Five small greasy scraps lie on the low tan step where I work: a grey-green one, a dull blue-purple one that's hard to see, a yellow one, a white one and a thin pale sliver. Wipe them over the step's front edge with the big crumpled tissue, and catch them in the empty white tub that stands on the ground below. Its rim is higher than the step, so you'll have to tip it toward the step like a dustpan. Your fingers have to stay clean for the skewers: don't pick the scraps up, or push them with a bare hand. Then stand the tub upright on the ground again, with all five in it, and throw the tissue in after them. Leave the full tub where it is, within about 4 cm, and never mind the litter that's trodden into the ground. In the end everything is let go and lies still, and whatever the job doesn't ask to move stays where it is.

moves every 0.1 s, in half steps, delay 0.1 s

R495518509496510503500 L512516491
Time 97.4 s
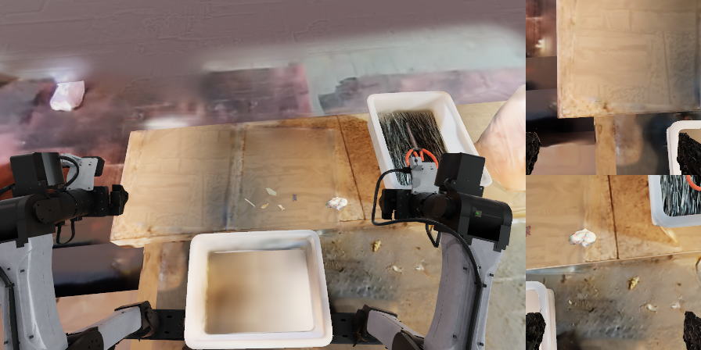C562 R580658314501589545600500497094 L401653318498586551600502502094

R489538519493518505500 L522530480499500497500
R484556528489526508494 L538546469501498494490
R487560536489534508494 L545542464506496494490
R492554539492538507500 L545536465510494494495
R494552540493540505500 L540536470510492494493
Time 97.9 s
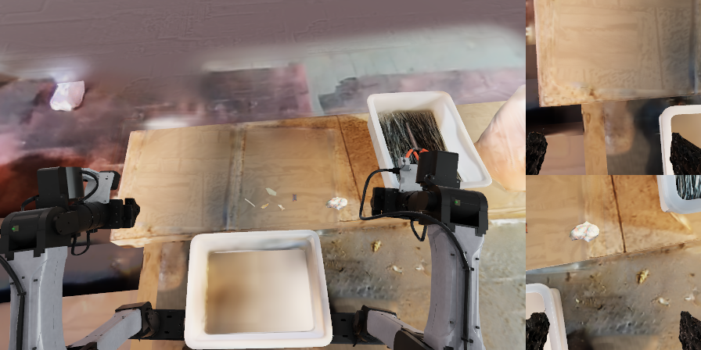C562 R576666316502593537599503488089 L408664311502589546600498499085

R492552539493540505500 L539542471508492493493
R492554539492540507500 L541546472508492493495
R491556536492540507494 L542548471508490493492
R491556536492540507494 L541546472509488491492
R488558534490540506500 L541546472509488491500
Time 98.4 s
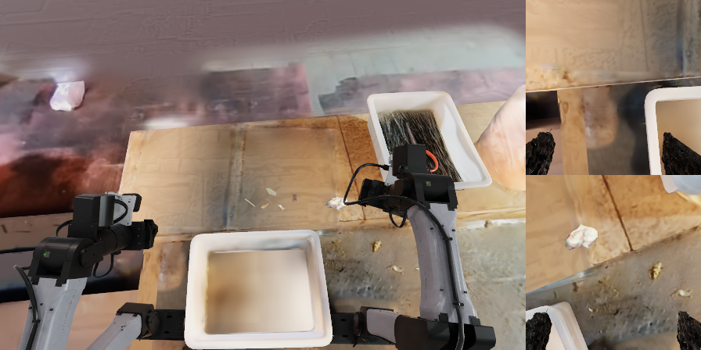C562 R573679323505596528594506466083 L419677302507589545600493498071

R488558534490540506500 L538548473509486491493
R489560533490540506500 L538550473509486491493
R490560531488540505500 L537550475508484490500
R487562532488540505493 L535550478508484490493
R484566532488540505493 L533552482508484490493
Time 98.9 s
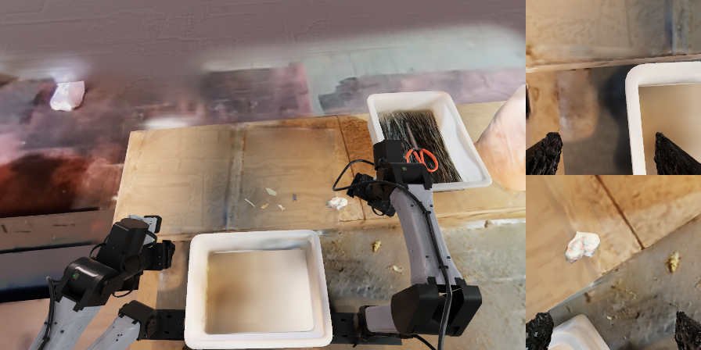C562 R571689329505598520585506448082 L428689294511590543599489498063

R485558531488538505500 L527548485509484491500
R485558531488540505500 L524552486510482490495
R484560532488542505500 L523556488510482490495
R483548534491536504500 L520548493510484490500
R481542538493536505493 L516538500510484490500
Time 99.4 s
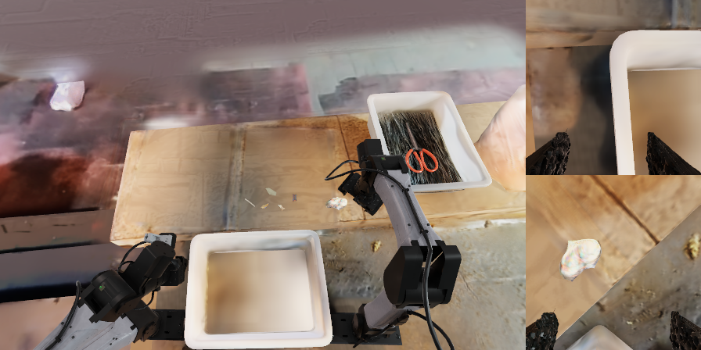C562 R568703333505600507572502431077 L435703286513590542599486499054

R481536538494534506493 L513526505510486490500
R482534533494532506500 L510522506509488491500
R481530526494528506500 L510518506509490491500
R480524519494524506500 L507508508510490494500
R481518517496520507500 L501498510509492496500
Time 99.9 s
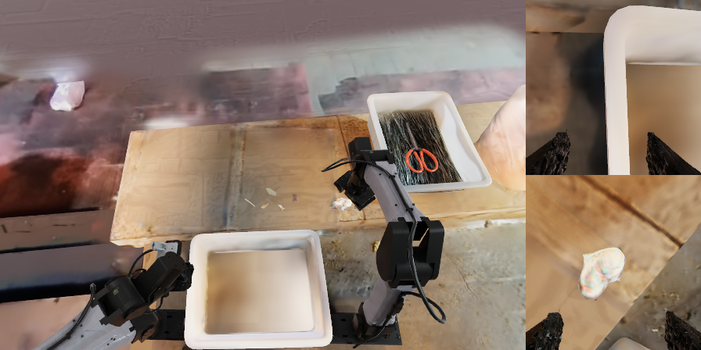C562 R567712339504600502559499419070 L437711284514589542598483503054

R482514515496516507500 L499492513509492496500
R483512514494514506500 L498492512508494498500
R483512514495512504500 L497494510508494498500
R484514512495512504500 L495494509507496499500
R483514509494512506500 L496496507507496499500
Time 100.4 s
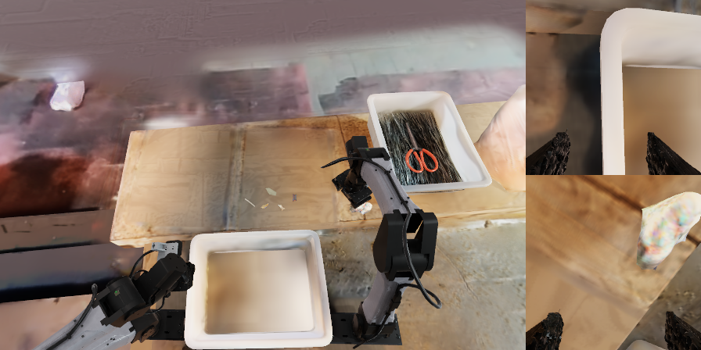C562 R565716342502600500551499414070 L438710285515588545598481504054

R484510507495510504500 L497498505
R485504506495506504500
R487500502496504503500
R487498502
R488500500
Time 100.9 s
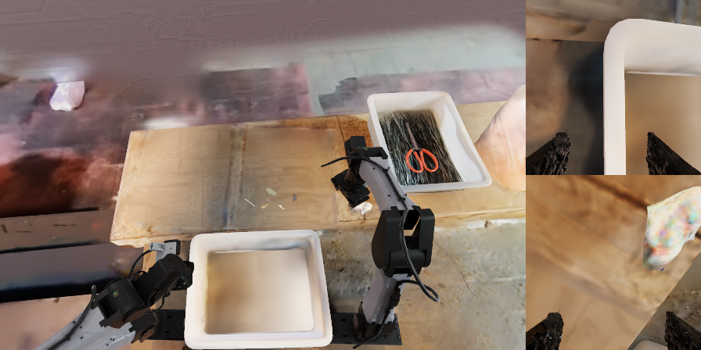C562 R565717343501600500549499413070 L437710286514587547598481506054

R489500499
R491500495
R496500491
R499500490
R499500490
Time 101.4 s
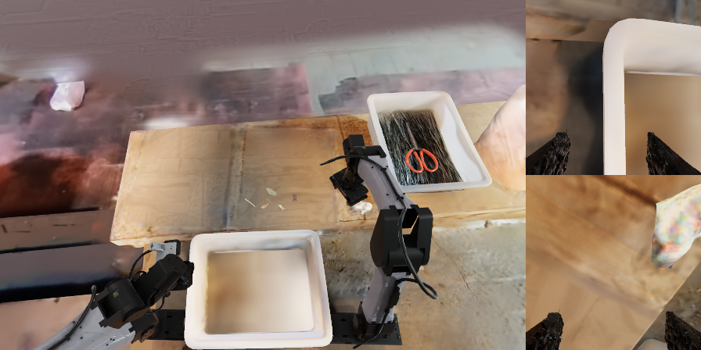C562 R563717344500600500548500412070 L437710286514587547598481505054

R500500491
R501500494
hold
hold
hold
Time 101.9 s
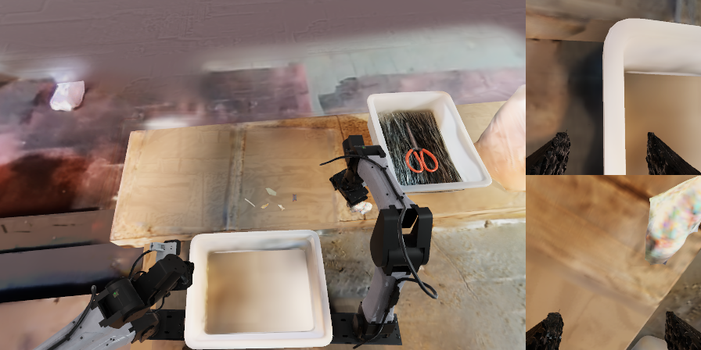C562 R563717343500600498548498412070 L437710286514587547598481505054

hold
R513504498507500488500
R524508493513500473500
R536512488520500461495
R548502492526500453495
R555486508535500449500
R561480518542502445500
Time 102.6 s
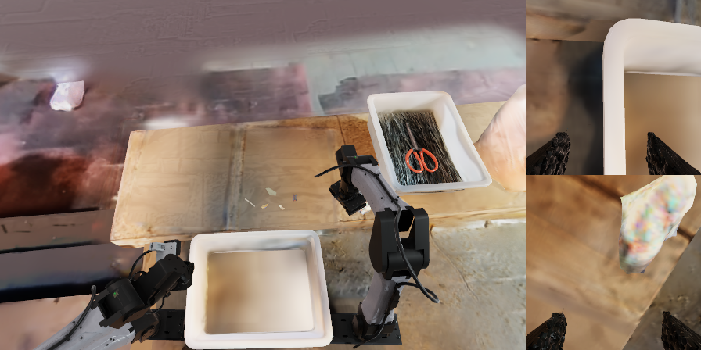C562 R566722337515599497549490413066 L437710286514587547598481505054

R562484516542502445500
R560484515540502444500
R560484520542502445495
R558482523542502445495
R556488527537504459500
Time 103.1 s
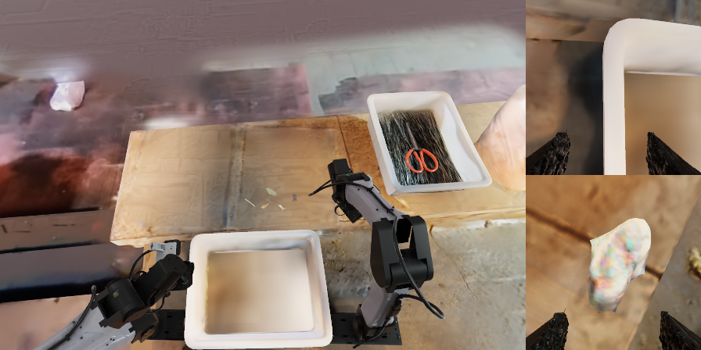C562 R574726334544589512549487414061 L437710286514587547598481505054

R551488531532504472500
R546490532527504481500
R537490525522502485500
R536494518516502488500
R537500511511502488500
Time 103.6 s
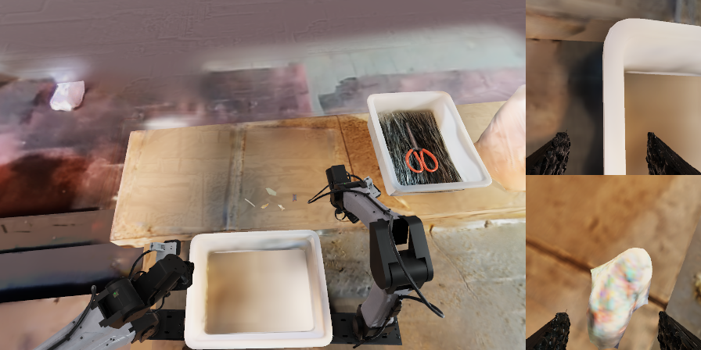C562 R578727337551584519547492412061 L437710286514587547598481505054

R537502511510502490500
R536508509509502489500
R536512506506502490500
R534512505504500489500
R531510501504500489500
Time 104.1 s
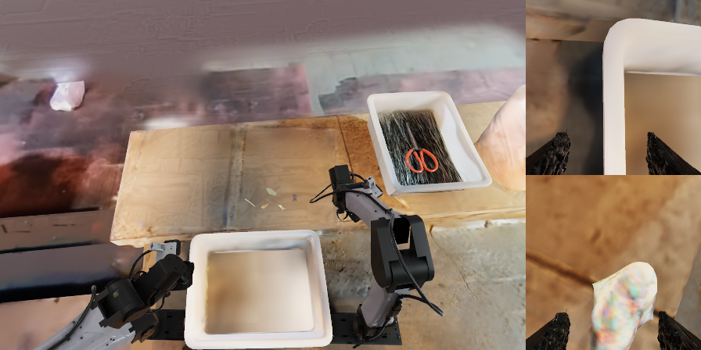C562 R580728339551583521547494412061 L437710286514587547598481505054

R528506499504500489500
R525504500504500489500
R525502500504502489500
R526502498504502489500
R526502498504502489500
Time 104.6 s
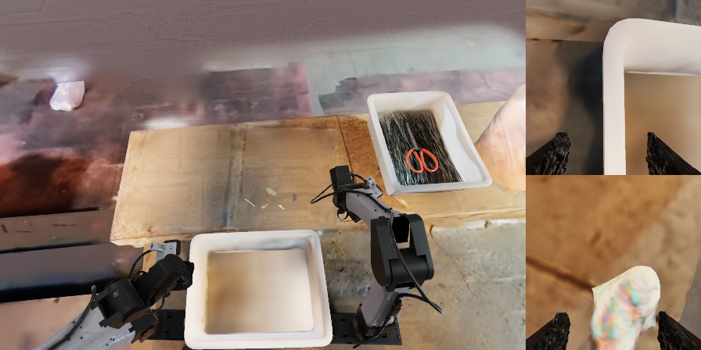C562 R580729339552583522547494412061 L437710286514587547598481505054

R522502498502502492500
R515502497
R509502496
R505502496499500497491
R502502497498500499491
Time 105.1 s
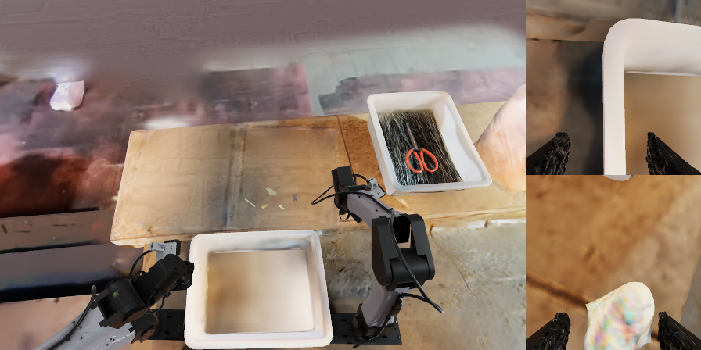C562 R583729340555580523546494411059 L437710286514587547598481505054

R502502497498500499495
hold
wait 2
R501502498500500500493
R501502498500500500493
hold
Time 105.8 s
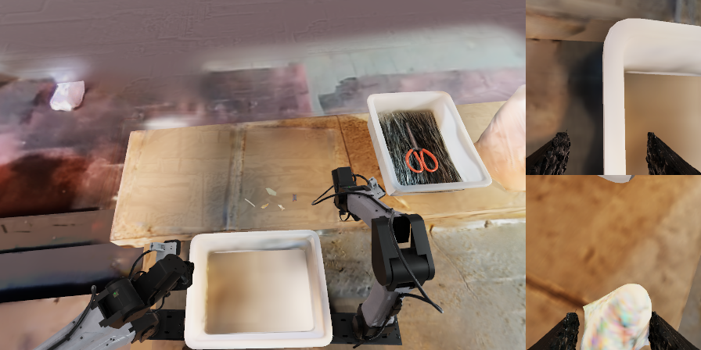C562 R583729340555580523546494411046 L437710286514587547598481505054

hold
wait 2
R498500499499500502495
R498500499499500502495
hold
hold
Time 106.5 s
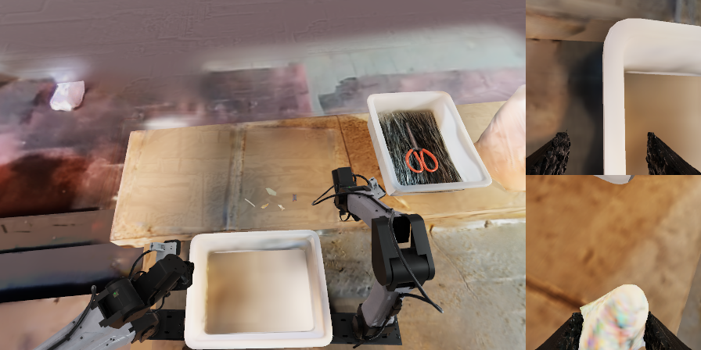C562 R583729340556580523546494411043 L437710286514587547598481505054

hold
hold
R498500499499500502492
R498500499499500502492
R498500499499500502492
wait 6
R482486504
R465472506
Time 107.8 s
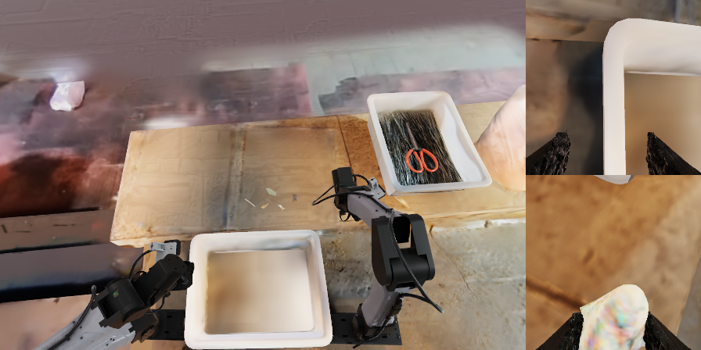C562 R583729340555580523546494411043 L437710286514587547598481505054

R438472513
R415474528
R416482531508500498490
R424492526508502498490
R433494522509506496490
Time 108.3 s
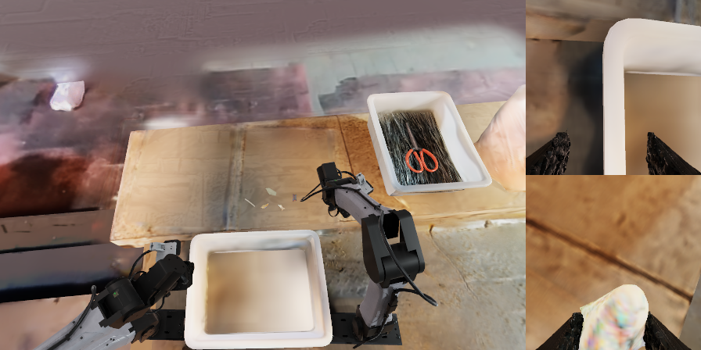C562 R572727341553582521548491413043 L437710286514587547598481505054

R452490521509506496490
R458496522512506495490
R467502518512506495490
R476502519510504494490
R479498518510502494490
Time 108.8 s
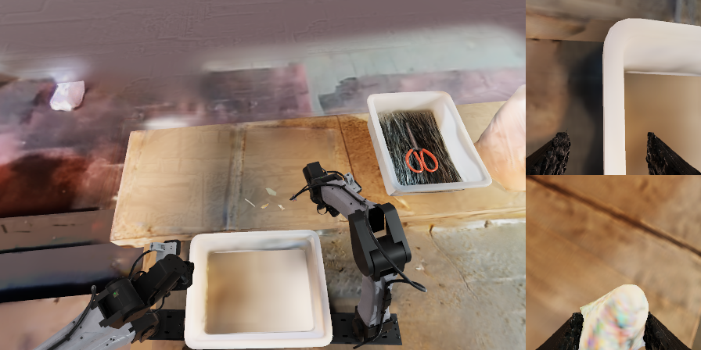C562 R564729342554582520546491412043 L437710286514587547598481505054

R484498516509500496514
R484498516508500498506
R484498516508498498500
R482500515510498499500
R482500515508498498500
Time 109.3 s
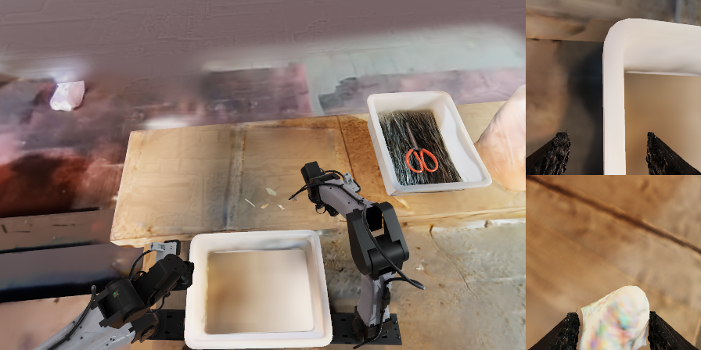C562 R564728343555581520546490411048 L437710286514587547598481505054

R485500515508500498500
R489500515507500499500
R494498510506500501514
R497496510505500503514
R496492507500500512513
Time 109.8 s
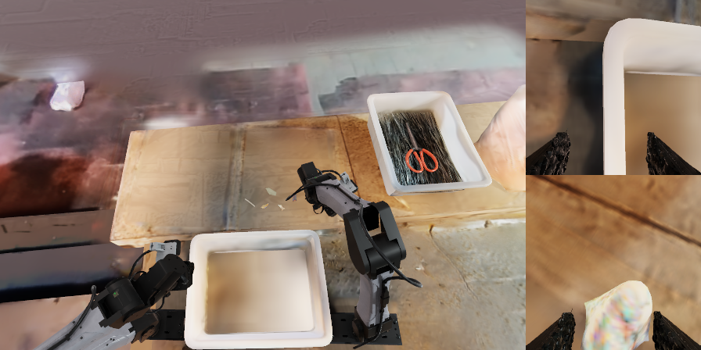C562 R562728344556580522546492411061 L437710286514587547598481505054

R497490505494500519506
R498484503488500534500
R501478498480498544500
R509472491475498548500
R506466485472496551500
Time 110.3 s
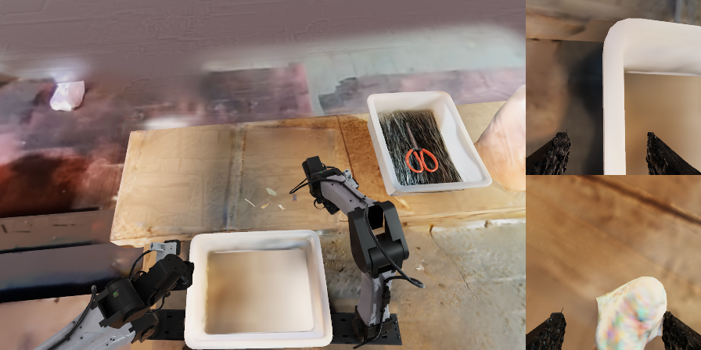C562 R561729346543589518545496411067 L437710286514587547598481505054

R501462482473492553500
R496460479472492555500
R496464475471492552500
R495468472472492551500
R494482469475490537500
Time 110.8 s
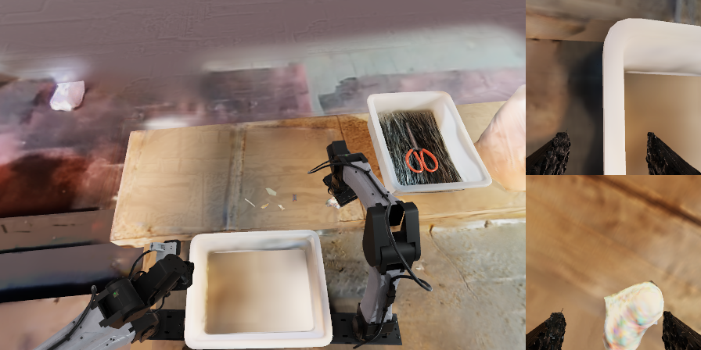C562 R562724348514599508545501411067 L437710286514587547598481505054

R494494465480492523500
R492494468485492515500
R497490476490494510500
R500490479492494507500
R504490481493496505500
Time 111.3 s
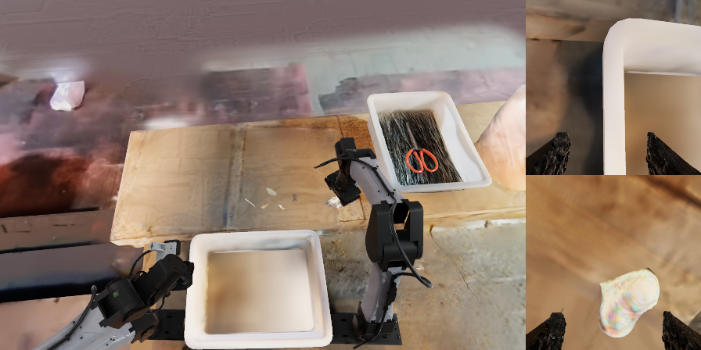C562 R561723346502600501547500412067 L437710286514587547598481505054

R505490487494498503500
R507490492
R504492497
R503496499
hold
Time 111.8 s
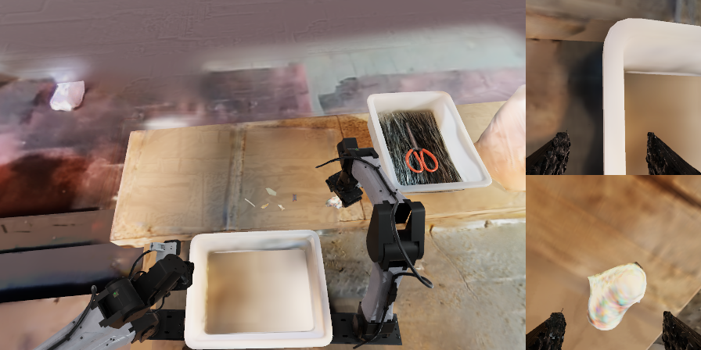C562 R561723344500600497549498413067 L437710286514587547598481505054

R501496503
R501496503
R501496503
hold
R501496503
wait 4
R503506502499500497500 L506510494497500501500
R510512503497498496500 L512520491
R512522502 L519540483496498500500
R515532502 L519550483498494499500
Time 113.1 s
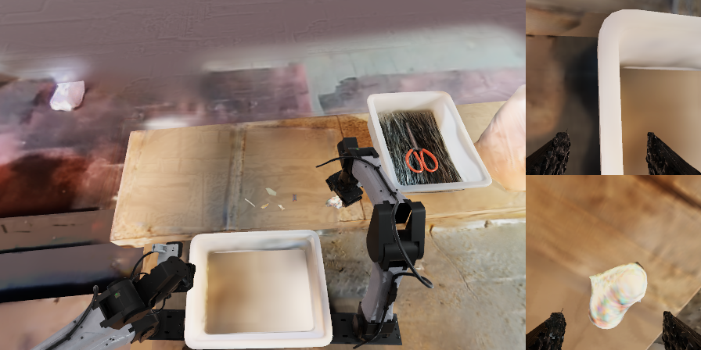C562 R561722344500600498549498413067 L439712284516588545598481503054

R513534501 L513538493500492500500
R509540500495498497500 L509532500504488500500
R504544500 L509526505508488498500
R504544500 L506530501507490499500
R503540502 L503522506507488499500
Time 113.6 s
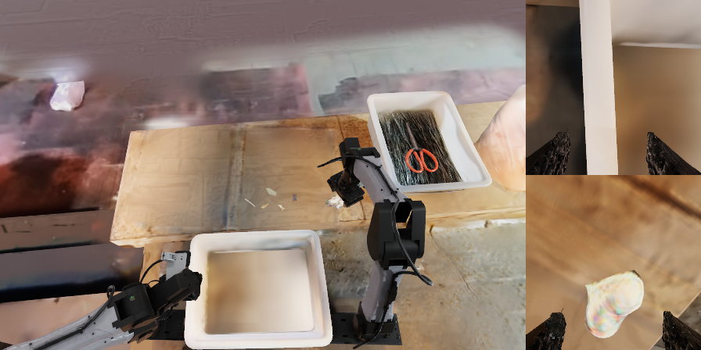C562 R563724344500600496548497413067 L442721278517589541598480502054

R504540500 L501516510507488499494
R504542497 L501514510509490500494
R505544496 L500516509508492502500
R503546495 L498516508508492502500
R504546493 L497510510508492502500
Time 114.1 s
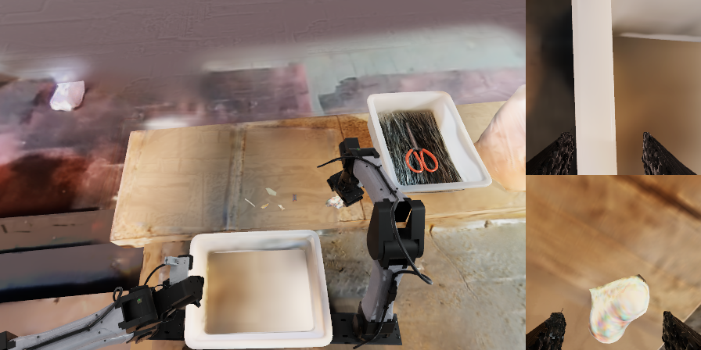C562 R563724345500600498549498413067 L443725277517589542598479503048

R504544493495498497500 L497510510508492502493
R505544491495498497500 L497510510507492504493
R505542491495498497500 L496508511507492504493
R503542490495498497500 L494504510507494504500
R505540491495498497500 L495500513508494502500
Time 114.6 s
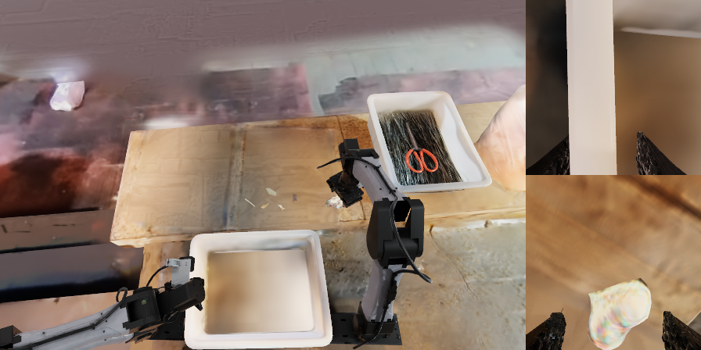C562 R563726345500600497549498413067 L444727277517589542598479504039

R505538491495498497500 L493500512507494504500
R505538491495498497500 L492500514507494504500
R505538491495498497500 L490500513507494504500
R504532493495498497500 L492500510507496504500
R503518499497498496492 L493500508505496503500
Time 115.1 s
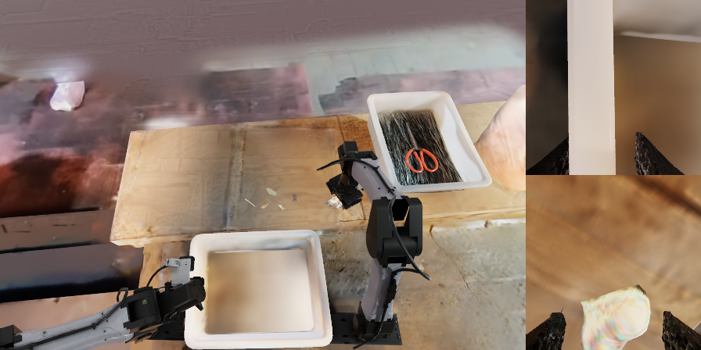C562 R563729344500600495549496413067 L444727277516588544598479505039

R503504502501500498492 L495500504
R502504501499500497495
R502504497
R502504497
R502504497
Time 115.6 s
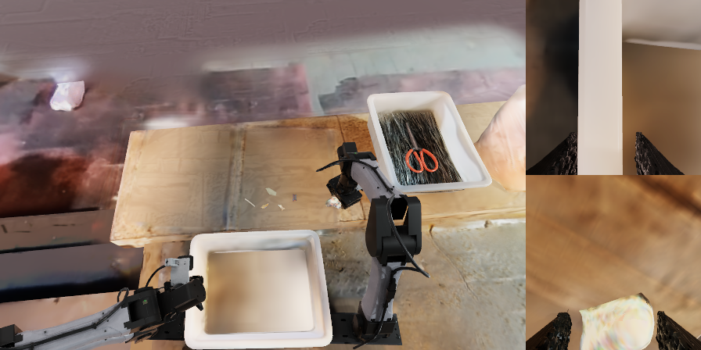C562 R563730345500600496549496413059 L443727278515588546598480506039

R502504497499500497492
R502504497499500497492
R500502496498500499495
R499502493
R500502491
R500502491
R500502491496500500495
R500502491496500500495
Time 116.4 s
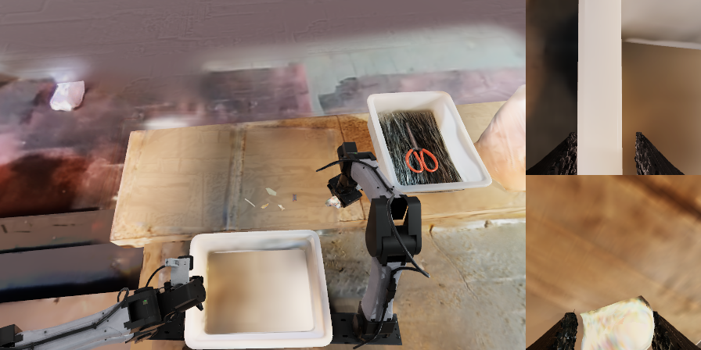C562 R563730345501600497549497413049 L443727278515588546598480506039

R500502491
R500502491
R500502491
R500502491
R500502491496500500495
R500502491496500500495
R499502490
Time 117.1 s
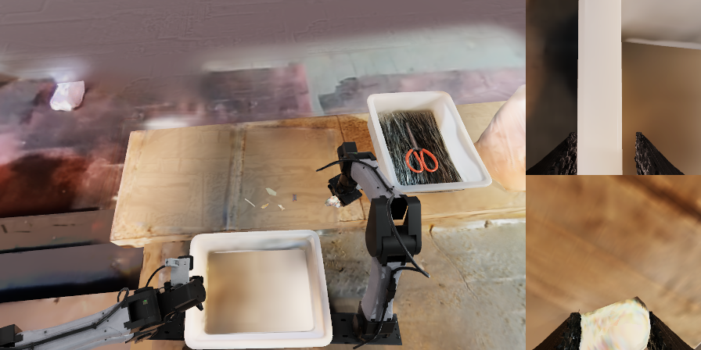C562 R563730345501600497549497413044 L443727278515588546598480506039

R499502490
R499502490
R499502490496500500486
R500502491496500500486
R500502491496500500486
R500502491
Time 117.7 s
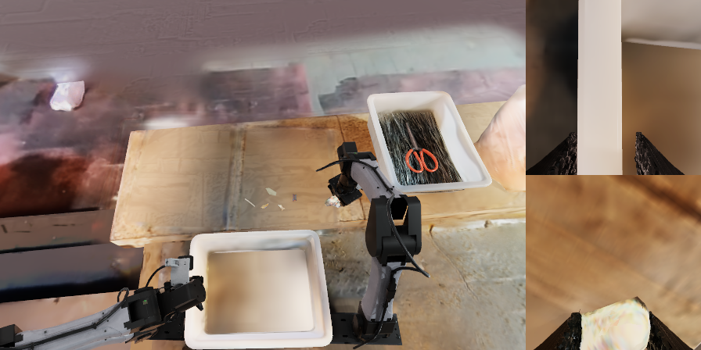C562 R563730345501600497549497413044 L443727278515588546598480506039

R500502491
R500502491
R500502491
R499502490
R499502490
R500502491
R500502491
R500502491
R500502491
R500480491 L500502500500500500461
R500458491 L500502500500500500461
R489432487500496500490 L500500500500500500485
R477406496511492501490 L501500498498500499488
R478408515519494504490 L501500498498500499488
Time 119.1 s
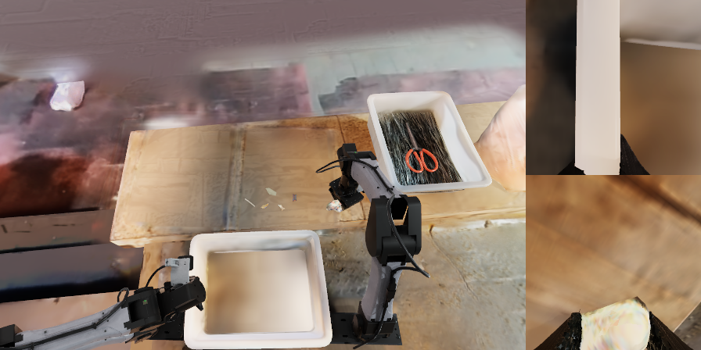C562 R564729339503599487549487414044 L443727278515588546598480506013

R454394520534484505490 L501490498496500500488
R436388520545476505490 L499478497491500500490
R437396518545476505490 L501476498489500499490
R432404515549472507490 L505464496488500498490
R431412521551472508490 L509456496484502496490
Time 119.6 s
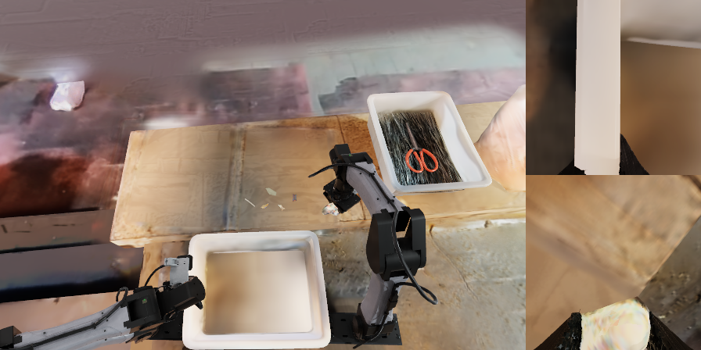C562 R556718334504600494559493420044 L442726278513589543598483507012

R439422523548476508490 L510454499487502495490
R430414527551474510490 L511454501487502495490
R425410527556472511490 L512454502488502493490
R433414527551474510490 L516454504489500491490
R425408527555472512490 L517454507491500488490
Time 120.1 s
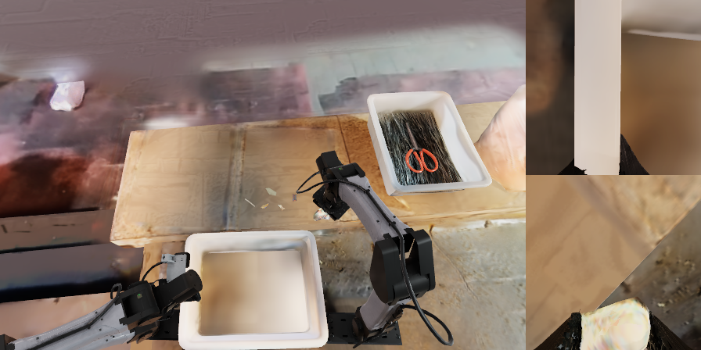C562 R547712328504600505571500429044 L440722277510592537599486508012

R424406526557472513490 L519452511490502485490
R429414525552476513490 L521454512492502486490
R429410525551476515490 L521452512492502486490
R430410527550476517490 L522448514491502483490
R444420531544482515490 L522444514486502483490
